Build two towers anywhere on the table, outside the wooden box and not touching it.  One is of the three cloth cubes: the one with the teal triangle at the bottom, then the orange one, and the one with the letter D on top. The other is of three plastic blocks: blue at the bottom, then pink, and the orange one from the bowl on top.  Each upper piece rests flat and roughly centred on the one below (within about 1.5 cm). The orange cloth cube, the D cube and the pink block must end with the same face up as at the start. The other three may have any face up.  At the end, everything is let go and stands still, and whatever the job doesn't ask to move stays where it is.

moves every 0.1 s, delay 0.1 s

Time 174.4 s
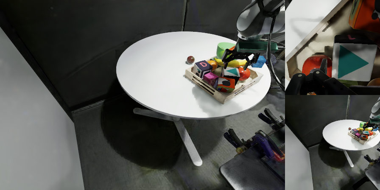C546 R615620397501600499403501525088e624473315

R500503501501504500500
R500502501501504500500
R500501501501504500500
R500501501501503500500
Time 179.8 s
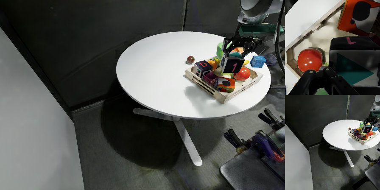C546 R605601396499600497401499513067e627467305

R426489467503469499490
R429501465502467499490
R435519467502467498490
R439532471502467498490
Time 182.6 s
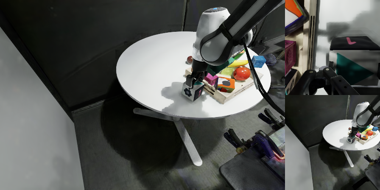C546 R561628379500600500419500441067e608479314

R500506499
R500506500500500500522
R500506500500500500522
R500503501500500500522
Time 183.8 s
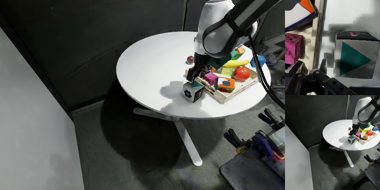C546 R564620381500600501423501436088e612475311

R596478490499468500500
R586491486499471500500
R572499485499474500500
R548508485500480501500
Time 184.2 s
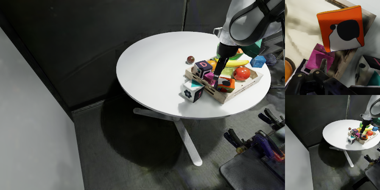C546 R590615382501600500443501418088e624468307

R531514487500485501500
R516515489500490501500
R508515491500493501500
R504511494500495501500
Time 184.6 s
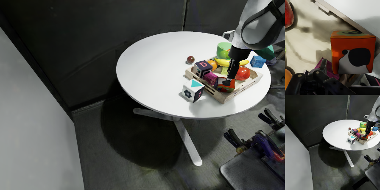C546 R599619380501600500453500412088e627468307

R503507496500496501500
R504503497500496501500
R504501497500496501500
R504500497500497501500
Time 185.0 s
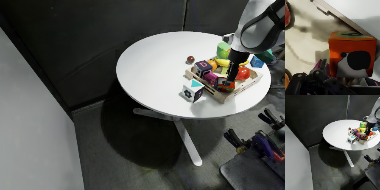C546 R599621379501600500454500411088e626469309

R504500497500497501500
R504500497
R503500497
R501499497
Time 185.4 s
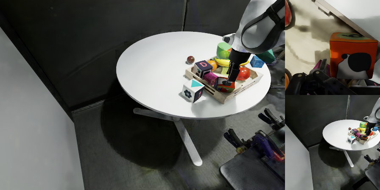C546 R600622379501600500456500410088e627469309

R499498498
R499498499
R499497499
R499497499
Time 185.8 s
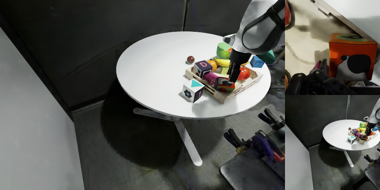C546 R600622379500600500457500410088e627469309

R500498499
R500498499
hold
hold
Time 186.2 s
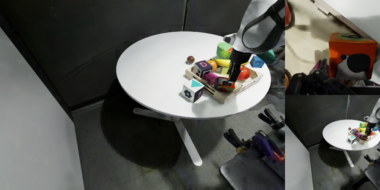C546 R600621379500600500457500410088e627469309

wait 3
R498504503
R497507505
R498513504
R498519503
R498524504
R498526504
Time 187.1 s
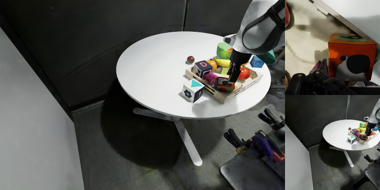C546 R600623378500600500457500410088e627469309

R497525505
R497522506
R497517507
R497512508
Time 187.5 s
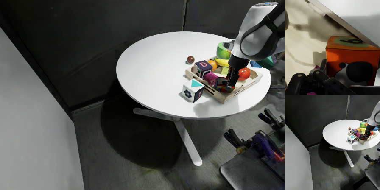C546 R600627377500600500457500410088e626471312

R496509508
R496508509
R497507510500500500460
R498507511500500500460
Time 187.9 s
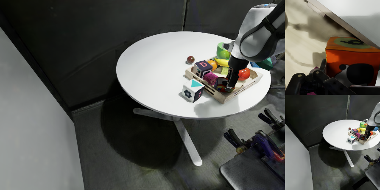C546 R600628377500600500457500410087e625472313

R499506510500500500460
R500506508500500499460
R500506506500500499460
R500507504500500499460
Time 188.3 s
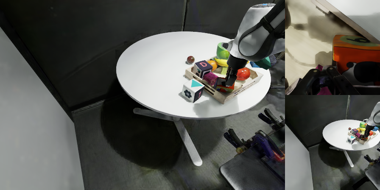C546 R600628379500600500456500410058e625472314

R502497500498500499460
R504488496496500498460
R504470497496500498490
R505452498497500498490
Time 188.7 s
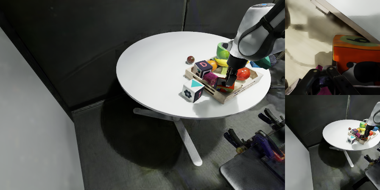C546 R600628379500600499456499410058e625472313

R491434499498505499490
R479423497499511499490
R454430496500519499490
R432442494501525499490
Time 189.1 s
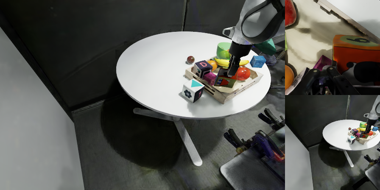C546 R597612381501600498452499412058e628466305

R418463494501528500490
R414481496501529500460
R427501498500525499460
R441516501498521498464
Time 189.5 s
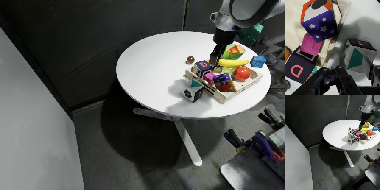C546 R573599379498600501433500426032e625464298

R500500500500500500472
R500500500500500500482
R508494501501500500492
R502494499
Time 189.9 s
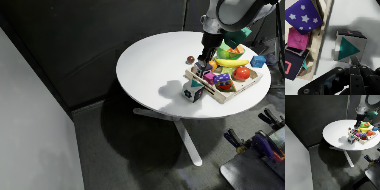C546 R565601379498600501428499430000e622466300

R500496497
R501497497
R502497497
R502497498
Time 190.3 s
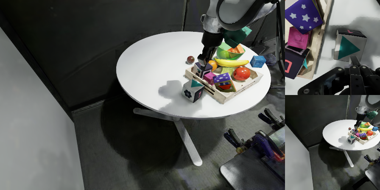C546 R565600379497600501428499430000e622466300

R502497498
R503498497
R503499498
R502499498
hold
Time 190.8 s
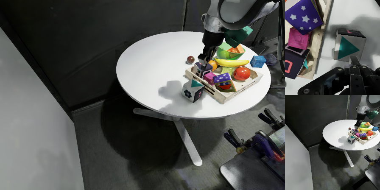C546 R565599378497600501428499431000e622465299

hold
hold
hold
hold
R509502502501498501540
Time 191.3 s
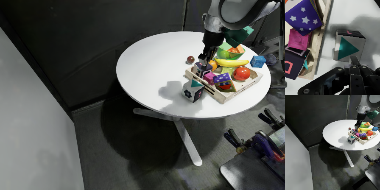C546 R565599378497600502427499431000e623465299

R517502502501496503540
R533504503503491507540
R544504503504487511540
R550504501504483515540
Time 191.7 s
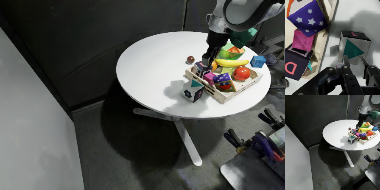C546 R570601379494600504430499429027e625464298

R546503499505484514540
R544502499506483514540
R537502499506484513538
R538503500506483514529
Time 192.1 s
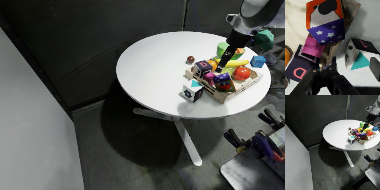C546 R585603380480598506441492420064e630462296

R534504501507484513519
R538506503507482515510
R532505503507484513500
R531508504506484513500
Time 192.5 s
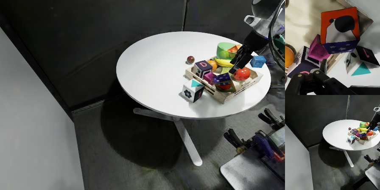C546 R598605380467594507454491412088e634462296

R531512505506485514500
R521517506505487512500
R512522507504489511500
R498522509503492508500
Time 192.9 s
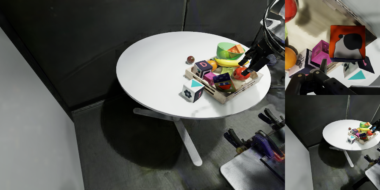C546 R609608379457590507466491406088e637462298

R488519511502494506500
R486513513502496505500
R487507513502497504500
R489503513502498504500
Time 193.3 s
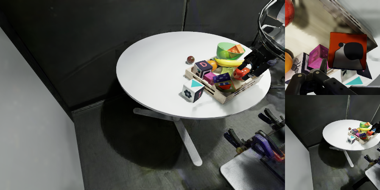C546 R609613378454588506470491405088e638464303

R491501512502498503500
R491501512502499503500
R491501511502499503500
R492502509502498503500
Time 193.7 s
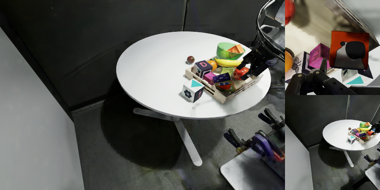C546 R608613379453588506471491405088e637465304

R495503506
R498502503
hold
hold
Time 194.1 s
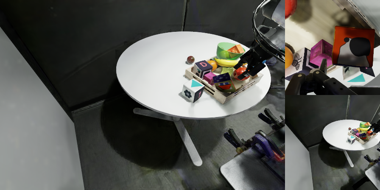C546 R607614381451587507472492404088e637466306

R501499499
R501498499
R501498499
R501498499
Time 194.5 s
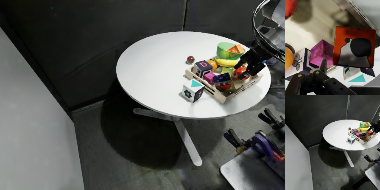C546 R607614382451587507472492404088e637466306

R500498499
R500498499
R500498499
R500498499
R499499498497504498500
R498500496493507496500
R497504497494506496500
R496507498495504496500
R495515500497503497500
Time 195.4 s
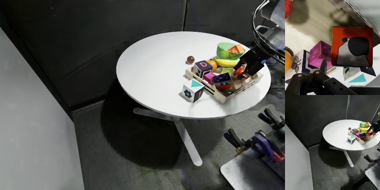C546 R605614381452587505469488406088e636466307

R494523503498502497500
R493529504498502497500
R490533506499503497500
R490532506500502498500
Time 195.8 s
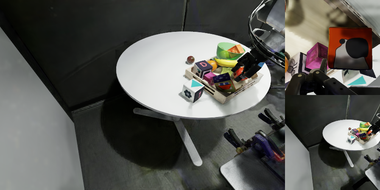C546 R603618380452588504468486406088e635467309

R490529506
R494522506
R498515507
R500510506
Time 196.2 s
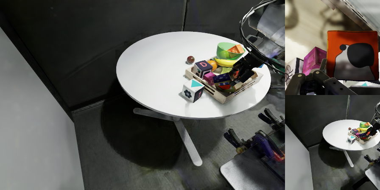C546 R601624380452588503467486407088e634471314

R500508506
R501507505
R501507504
R500507503
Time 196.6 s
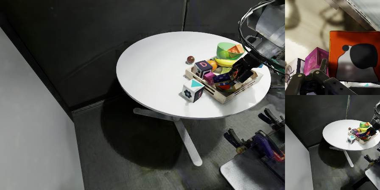C546 R601624381453588504467487407088e634471315

R500505502
R500503501
hold
hold
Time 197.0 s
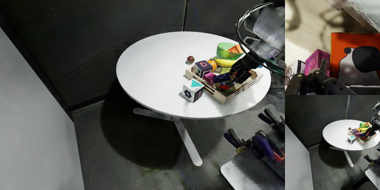C546 R600626382454589504467487407088e634472317

R501498500
R501498500
hold
hold
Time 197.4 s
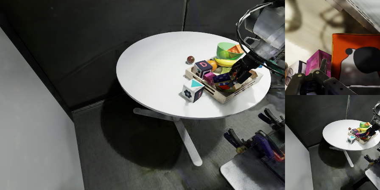C546 R601626382454589505467487407088e634472317

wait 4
R500498499500500500460
R500498499500500500460
R500498499500500500460
R500498499500500500460
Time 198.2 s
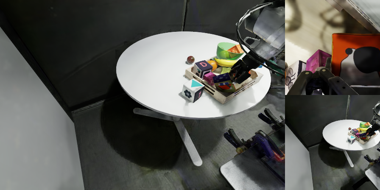C546 R601626382454589505467487407070e634472317

R500498499500500500460
R500499499499500500460
R501490496499500499460
R501481495498500499460
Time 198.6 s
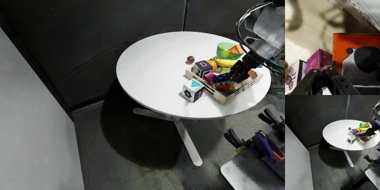C546 R601626382454589505467488407058e634472316

R501464494
R501449493
R493447492494504493490
R490457490493506491490
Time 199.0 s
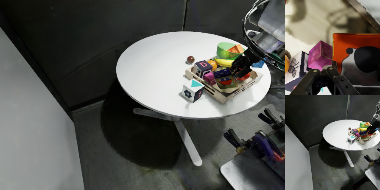C546 R600617383454589504467488406058e634468310

R480463489491508486490
R481475488492508487490
R477481491490510484490
R483489493491510486490
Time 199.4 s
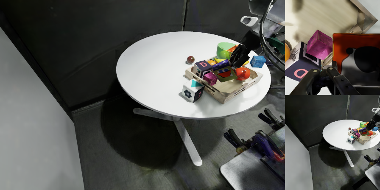C546 R595606383465594501461486409058e633464300

R478489496489512483490
R483492500492510486490
R476491504490512482490
R469492505488514477490
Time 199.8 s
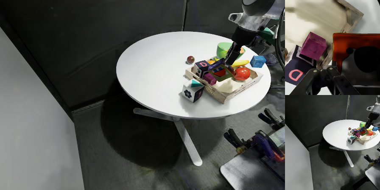C546 R588602380479598495451485414058e630463298

R462494507486517473490
R456497510485518470490
R453503512485519469490
R452509514484519468490
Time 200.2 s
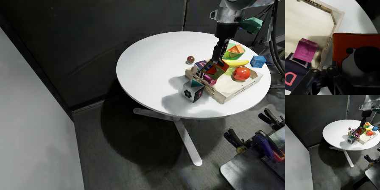C546 R577596378500598482436486424058e624466302

R455520517486517469490
R457530518487516470490
R472539519492511478490
R484543518496507484490
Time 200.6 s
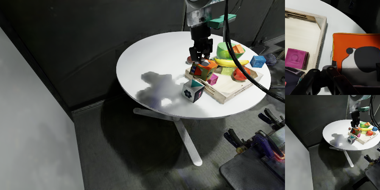C546 R563597378520591465423493436058e612478315

R496538516499504489490
R502529513500503492490
R503517510501502493490
R503509508501502494490
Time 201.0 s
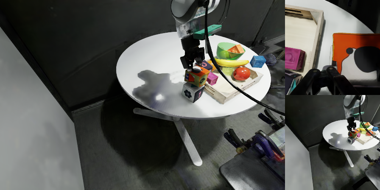C546 R560607380525588461421495439058e605488322

R502505506502502494490
R503505506502502495490
R503506505501501495490
R504506504501501495490
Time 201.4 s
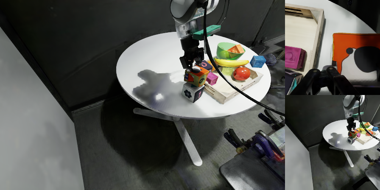C546 R560608381525588461420496440058e605489323

R503506504501501495490
R501505503501501496490
R500503502
hold
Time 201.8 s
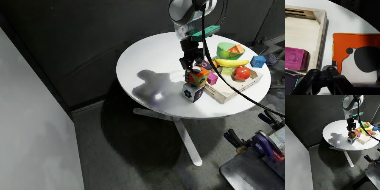C546 R561609382529588461420500441058e603491324

hold
hold
hold
hold
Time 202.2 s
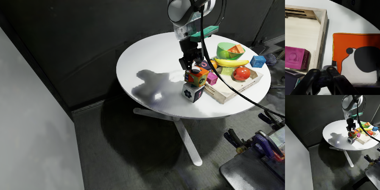C546 R560610382529587461419501441058e603492324

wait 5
R501502495
R502504491
R502506492
R501509494
R500508496500499501530
R498507497501499502530
R498506498501499502530
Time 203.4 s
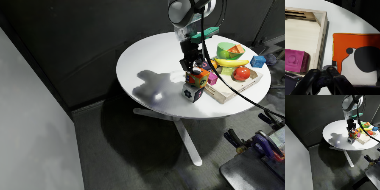C546 R561610381530587460419501441062e603492324

R498505498501499502522
R498497498500500501512
R498490498498500500500
R493474505499498501500
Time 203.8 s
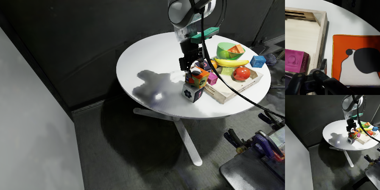C546 R561610381530587460419501441088e603492324

R488459513500497502500
R497452528502486507500
R510452540504474512500
R525469545504465516500
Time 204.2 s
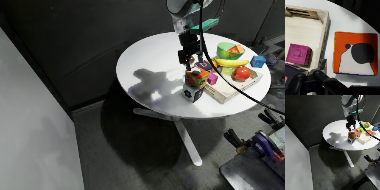C546 R560601386530588464424500436088e604490323

R533486547504461517500
R536505543503459518500
R536517538503458518500
R533523533503457518500
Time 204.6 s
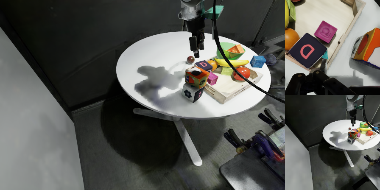C546 R568596401526594479453493412088e610485323

R531525531504456518500
R529529529504456518500
R528532528505456518500
R524535523504461516500
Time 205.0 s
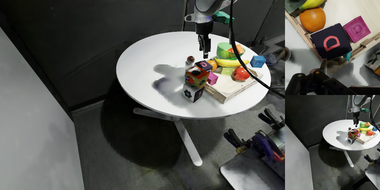C546 R578605413515598492495492400088e618484325

R520537520504465514500
R511535513503473511500
R503533508503479509500
R497527504502487506500
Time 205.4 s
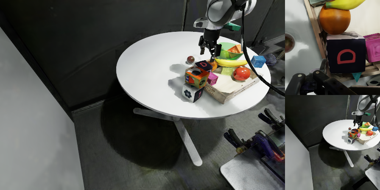C546 R586615419504600498527497404088e624485329

R495521502502492504500
R495513502502495503500
R497507502501496502500
R499503503501497502500
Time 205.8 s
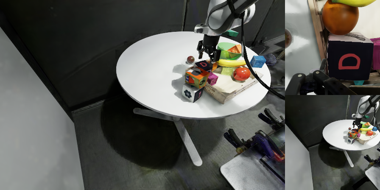C546 R585622419502600499534498406088e625488332

R499502503501498502500
R499501503501498502500
R499501503501498502500
R500502503
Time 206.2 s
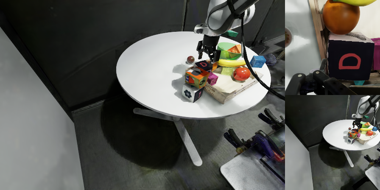C546 R585622419501600499535499406088e625488332

R500502501
R500502500
hold
hold
